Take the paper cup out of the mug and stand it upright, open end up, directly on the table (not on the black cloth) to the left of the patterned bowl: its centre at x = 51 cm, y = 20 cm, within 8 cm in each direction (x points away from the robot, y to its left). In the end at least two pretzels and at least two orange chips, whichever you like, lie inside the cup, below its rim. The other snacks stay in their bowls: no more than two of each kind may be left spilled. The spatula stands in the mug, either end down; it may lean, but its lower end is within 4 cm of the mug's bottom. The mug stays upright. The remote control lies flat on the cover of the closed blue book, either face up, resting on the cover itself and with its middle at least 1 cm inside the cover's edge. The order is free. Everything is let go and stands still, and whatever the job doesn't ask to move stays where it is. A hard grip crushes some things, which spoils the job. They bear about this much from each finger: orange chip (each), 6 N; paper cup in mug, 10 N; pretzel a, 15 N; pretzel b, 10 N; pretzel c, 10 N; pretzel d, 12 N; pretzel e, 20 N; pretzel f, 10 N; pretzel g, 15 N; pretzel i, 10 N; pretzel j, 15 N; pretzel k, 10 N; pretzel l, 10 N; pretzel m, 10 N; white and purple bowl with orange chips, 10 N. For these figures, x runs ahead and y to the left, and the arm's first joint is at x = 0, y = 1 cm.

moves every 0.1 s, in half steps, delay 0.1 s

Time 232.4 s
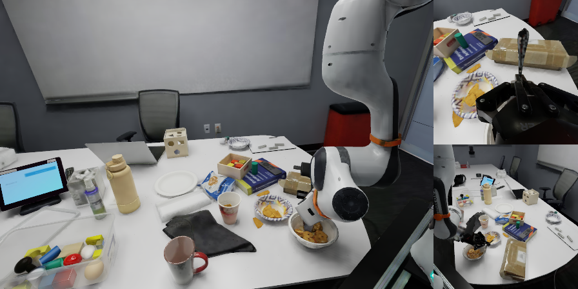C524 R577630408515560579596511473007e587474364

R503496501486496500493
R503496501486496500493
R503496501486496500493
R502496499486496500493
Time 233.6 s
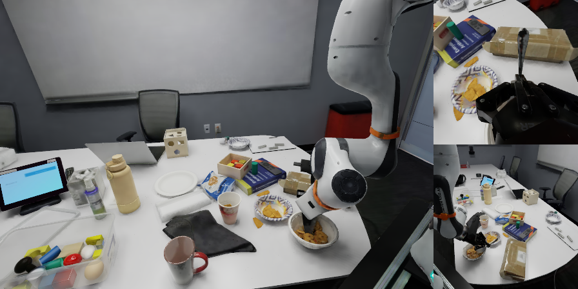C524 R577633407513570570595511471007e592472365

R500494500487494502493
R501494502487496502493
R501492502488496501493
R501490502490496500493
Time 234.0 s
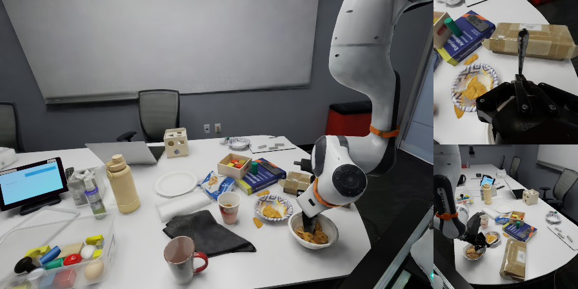C524 R577634407512573567595512471007e593472365

R501490502492496498493
R501488502494494499493
R501488502494494499493
R501488502494494499493
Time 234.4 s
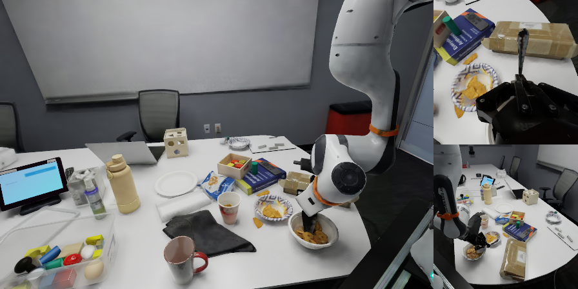C524 R577634407511574566595512471007e593472366

R501488502494496499493
R503488501494496499493
R503488501494496499493
R503488501494496499493
R503488501494496499493
R503488501494496499493
R501488502
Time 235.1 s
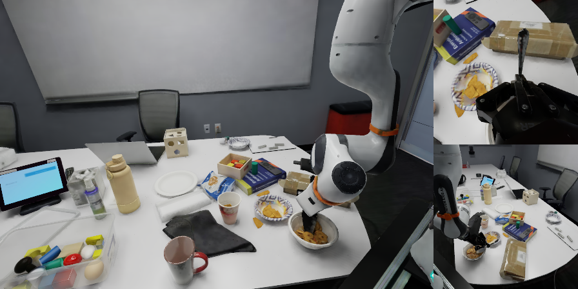C524 R576634407511575565595511471007e593471365

R501490502
R503492501
R503496498
R505498497
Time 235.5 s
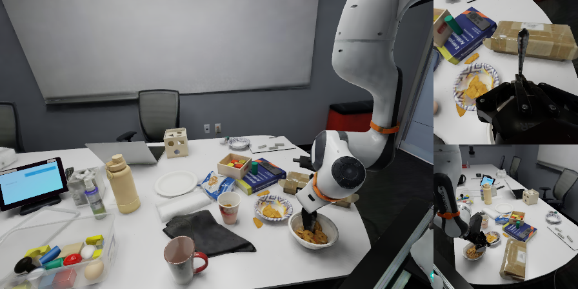C524 R576633408510575565595511472007e595470364

R507500495
R507500495
R507500495
R505500494
R505500494
R505500497
R505500497
R505498497
R505498497
R505498497
R504500495
R504500495
R502500496497500499493
R502500496
R502502496494500502493
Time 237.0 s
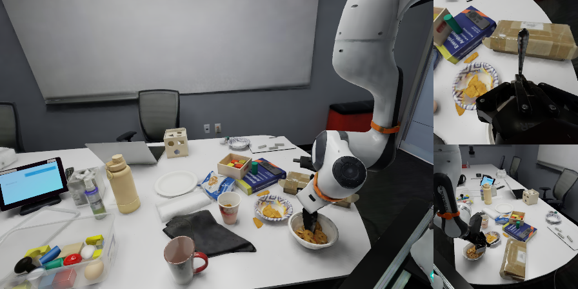C524 R576633407510576564595511472007e595470364

R501502497494500502493
R501502497494500502493
R498502497494500502493
R496504498494500502493
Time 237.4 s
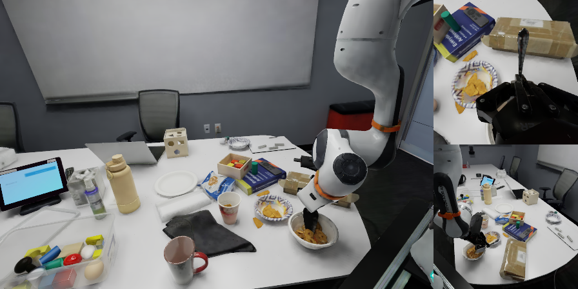C524 R577633407510578562595511472007e596470364

R496504498492500503493
R494504499492500503493
R496506501492500503493
R494506502494500502493
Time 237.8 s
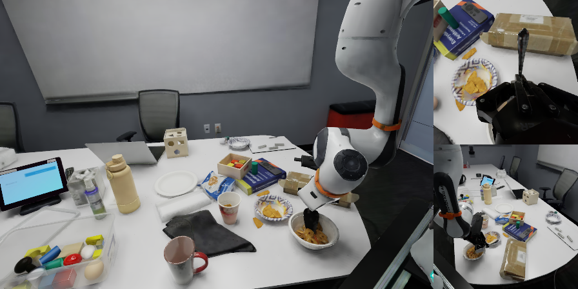C524 R577634406509581559595511471007e597470364

R493506500494500502493
R492506498
R493506497495498503493
R493508497
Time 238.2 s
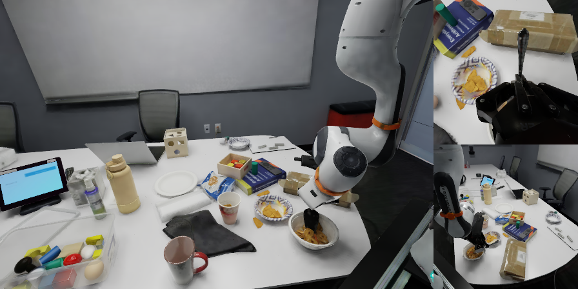C524 R577634405508582557595511471007e597470365

R493508497495500503493
R492508496495502503493
R491508497495502503493
R491508497495502503493
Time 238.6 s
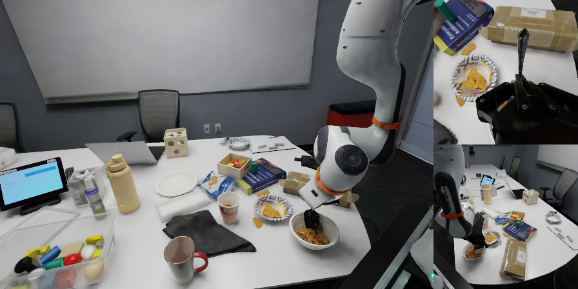C524 R576634404507583555595511472007e598470365

R491508497495502503493
R491510497495502503493
R491510497495502503493
R492510496494502502493
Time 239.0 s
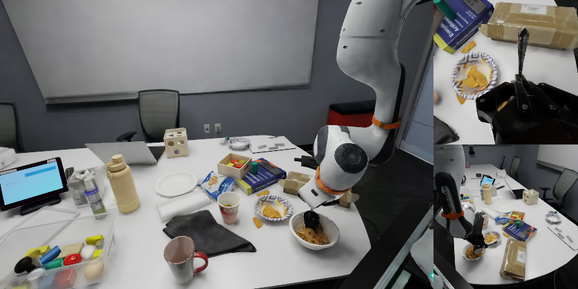C524 R576635403506585553595511471007e598470365

R492512496494502502493
R492512496494502502493
R492512498
R493512500
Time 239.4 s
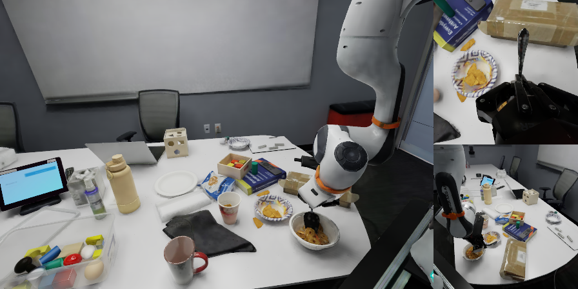C524 R575635402506586551595511471007e598470365

R493512500497500502493
R494512502
R494510502
R494510502
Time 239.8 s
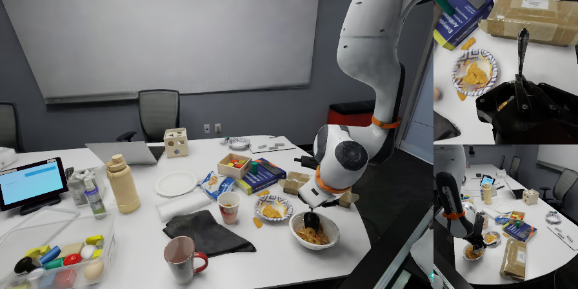C524 R575635401505586550595511471007e598470365

R494510502
R494510502
R494510502
R494510502
R494510502
R494510502
R496510501
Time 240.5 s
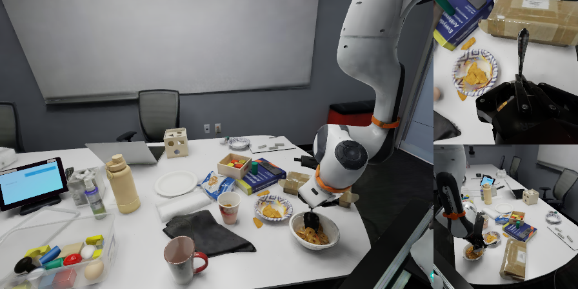C524 R575635402505586550595511472007e598470366

R497510499
R499510498
R499506498
hold
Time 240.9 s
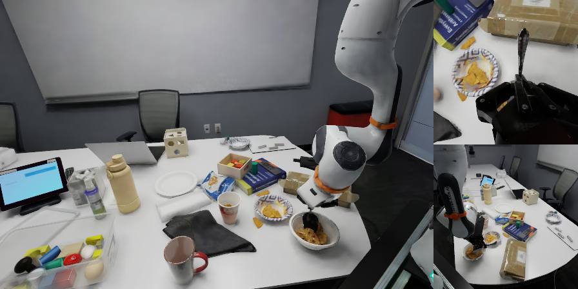C524 R575637402505587549595511471007e597470367

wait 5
R501498497
R501498497499502498493
R501498494
R503498493
R503496493
R503496491
R503496491498502497493
R503496491
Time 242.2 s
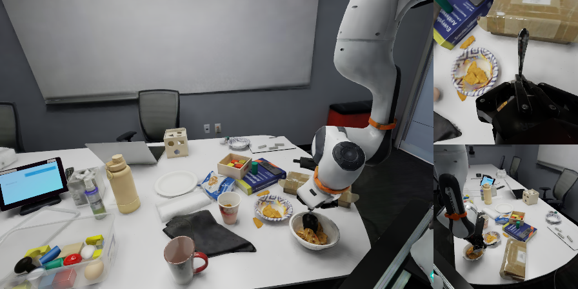C524 R574637401505587549595511470007e597471367

R503498491495502496493
R504498492495500496493
R504498495492500496493
R503496498492500496493
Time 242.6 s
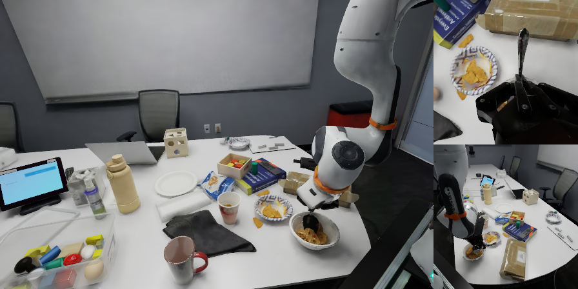C524 R575637400505588547594511469007e597471367

R503496501492500496493
R502496503493498497493
R502498503493498497493
R504498502492498496493
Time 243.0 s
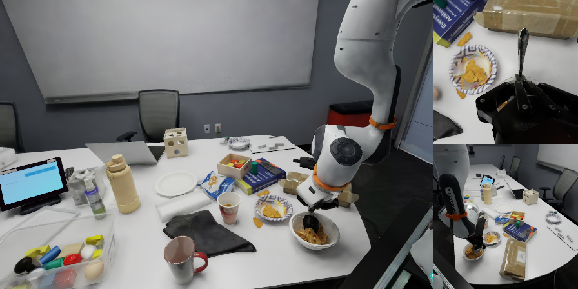C524 R574637400505590544594510468007e598471367

R504498502492498496493
R503498501492498496493
R503500501492498496493
R503500501493498497493
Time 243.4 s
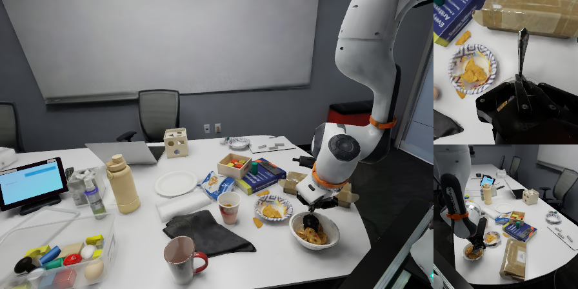C524 R575637400505591541594509467007e598471368

R503500501492498498493
R503500501492498498493
R501500502492498498493
R501500502493498497493
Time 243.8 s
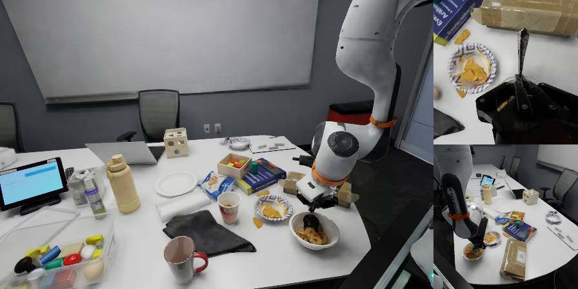C524 R575637400505592538594509467007e599471368

R501502502493498497493
R500502500491498497493
R502502499491498497493
R503502501492498498493
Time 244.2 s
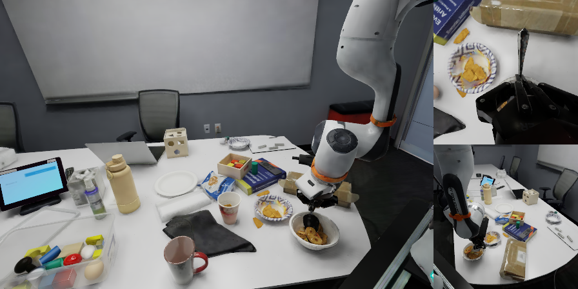C524 R575637400504594535594508466007e600471369

R503502501492498498493
R502504499492496498493
R500504500492496498493
R500504500492496498493
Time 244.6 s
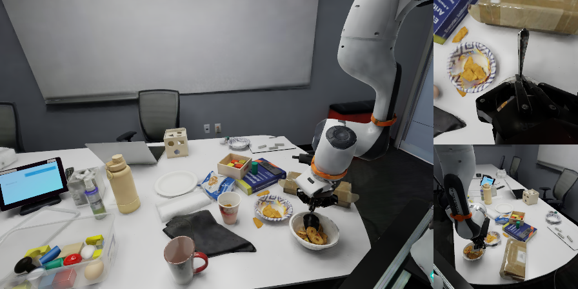C524 R575637400504595532594508466007e600471369

R500504500492498498493
R500504500492498498493
R500502500492498498493
R500502500492498498493
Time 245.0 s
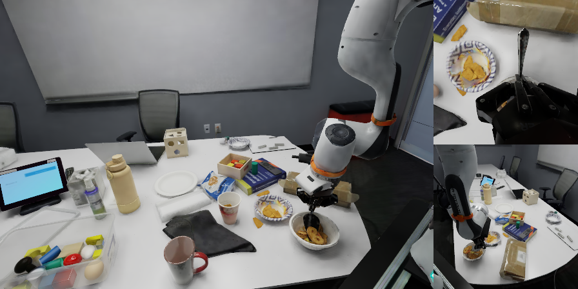C524 R575637400503596529594508466007e601471370

R500502500492498498493
R500504500490496500493
R500504500491496501493
R501504502491496501493
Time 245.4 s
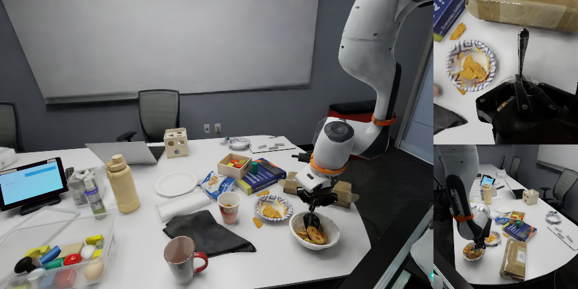C524 R575637400502597526594507466007e601472371

R501504502493496500493
R498504501493496500493
R498504501493496500493
R497504499491496501493
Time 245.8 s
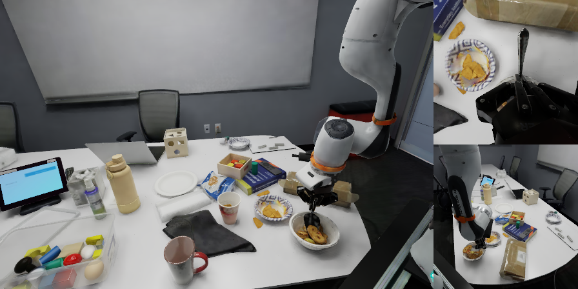C524 R575637400501597523594507466007e602472372

R498504501493498500493
R498504501493498500493
R498504501494498499493
R497504499494496499493
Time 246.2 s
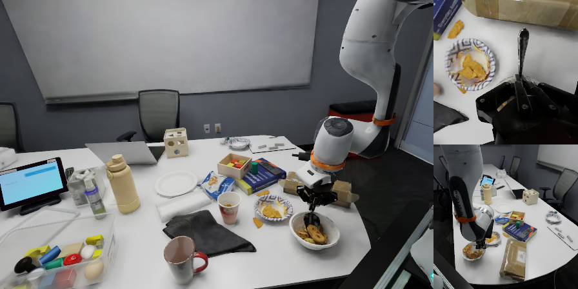C524 R575637400500598521593507465007e602472373

hold
hold
hold
hold
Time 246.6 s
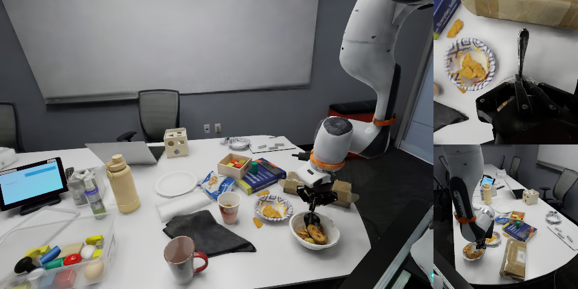C524 R575637400500598520594507465007e602473373

hold
hold
hold
hold
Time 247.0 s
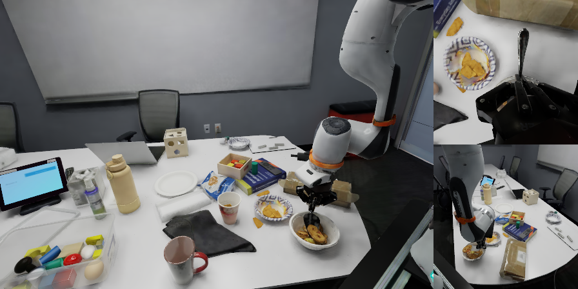C524 R575638400500598519594506467007e602473373

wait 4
R500498500502500499493
R500498500504500499493
hold
R500498500506500498493
R500498500508500497493
R500498500509500496493
R502498499512502497493
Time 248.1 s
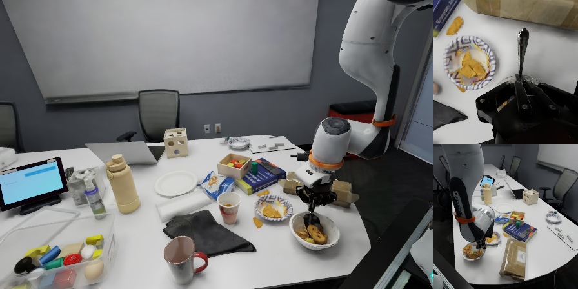C524 R575638400501598519594506467007e602473373

R502498499512502497493
R503496498512502497493
R503496498511502498493
R503494498511502498493
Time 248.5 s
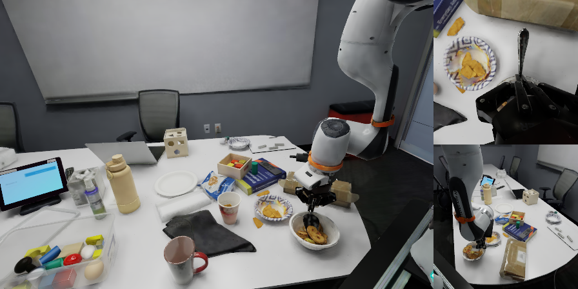C524 R574638400502598522594505468007e601473373

R503494498511502498493
R503494498509502499493
R503494498509502499493
R504492499509502499493
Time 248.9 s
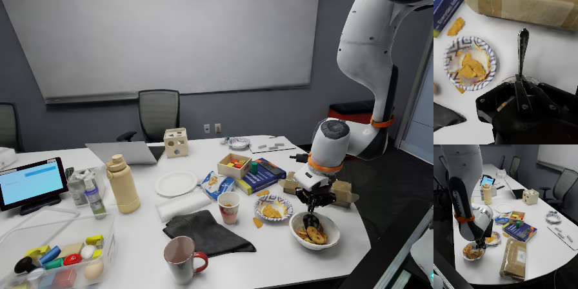C524 R574638400502597522594505468007e601473373

R504492499509502499493
R504492499509502499493
R503492498509502499493
R503492498509502499493
R503492498509502499493
R503492498509502499493
R504492499509502499493
R503492498507502500493
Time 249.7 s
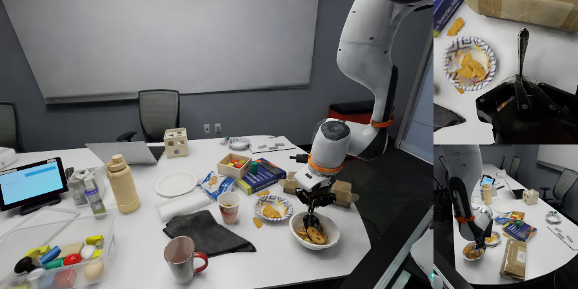C524 R574639400503597524595505468007e601473373

R503490501
R502490503
R502488503
R502488503
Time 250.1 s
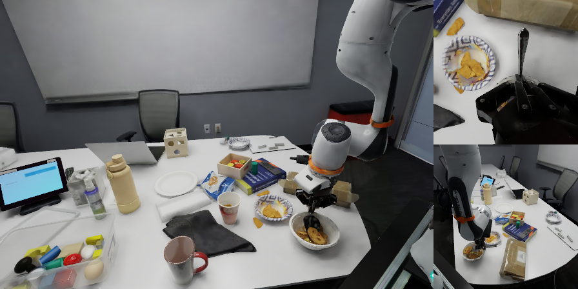C524 R574639400503597524595505468007e601473373

R502488503
R502490503
R502490503
R501490502
R501492502
R501492502
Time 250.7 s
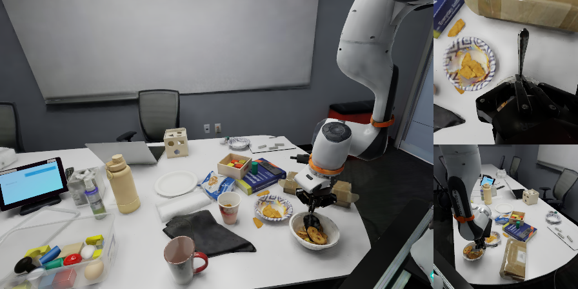C524 R575638400503597525595506468007e601473372

R503494501
R503494501
R501494502
R501494502
R501494502
R501494502
R501494502
R501492502500502500493
R501492502
R500492500
R500494500496502501493
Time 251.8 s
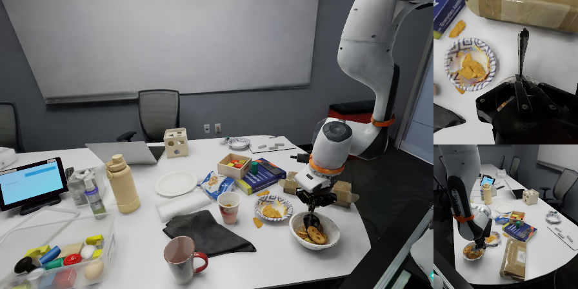C524 R575637400503597526594506468007e601472372

R502494499494502499493
R502494499492500498493
R502492499490500500493
R501492497488498501493
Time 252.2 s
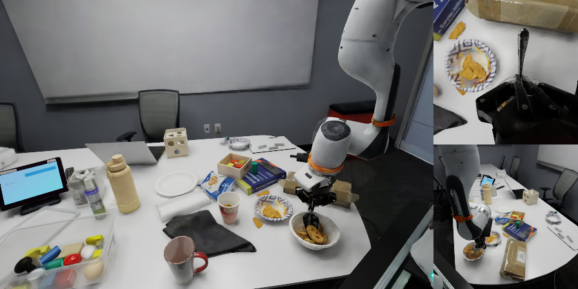C524 R574637400504597525594505466007e601472371

R501490497488498501493
R501490497488498501493
R501490497488498501493
R499490498488498501493
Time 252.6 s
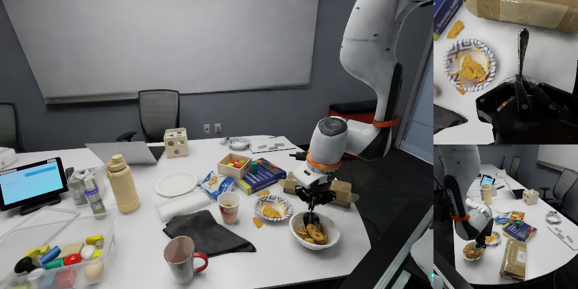C524 R574636400504598521594503465007e601471371

R497490499488498501493
R496490501490498500493
R494488502491500501493
R492486503492500503493
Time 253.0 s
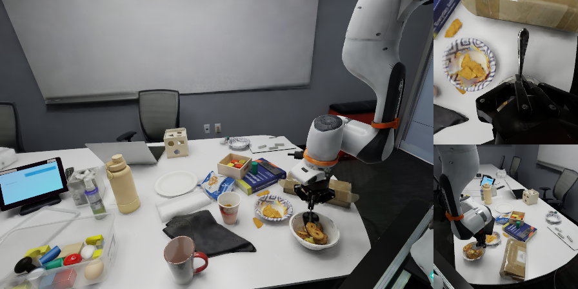C524 R574636400506598517593500464007e602471370

R490484507492502503493
R488482508493502505493
R485482510495504503493
R481482511495504503493
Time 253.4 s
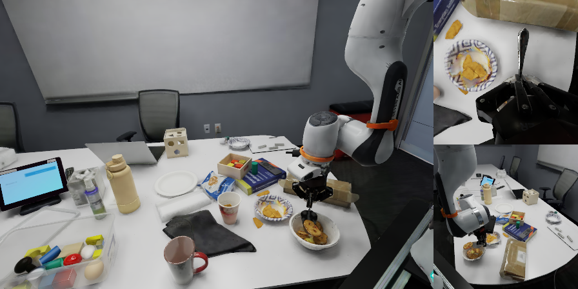C524 R572634401506599514592500461007e602469368

R482480512497506502493
R487480516498506501493
R488480518497506499493
R489482520497506499493
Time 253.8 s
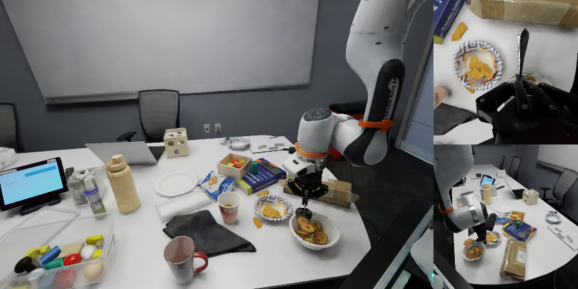C524 R569631402506599513590500457007e603468366

R486482519497508499493
R486482519497508499493
R486484522498508501493
R483484524498508501493
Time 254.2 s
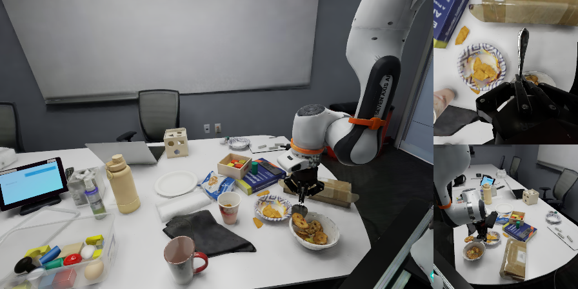C524 R566629403507599512588499452007e604467364

R479486529498508501493
R474486533498508501493
R469488536498508501493
R466490538498510501493
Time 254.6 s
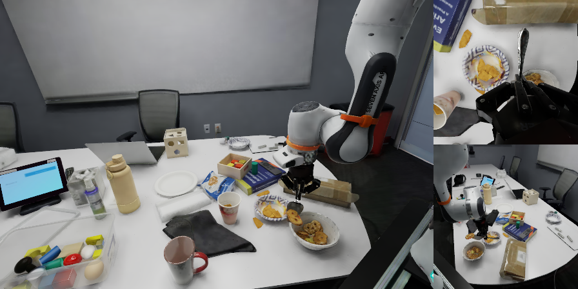C524 R563627405508599511585499447007e604467363

R463494538498510501493
R461496539498510501493
R458500538498512501493
R456502538498512501493
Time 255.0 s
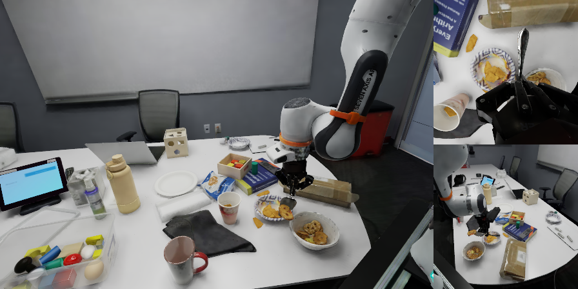C524 R559625409509599511582499442007e603467363

R454506536497514502493
R451510534497516502493
R449512532497516502493
R448512533497516502493
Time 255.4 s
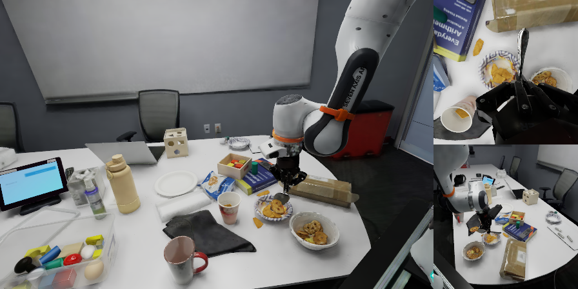C524 R555623413510599512578500438007e602467363

R447512532496518501493
R447512532494518502493
R447514532495516503493
R447514532495516503493
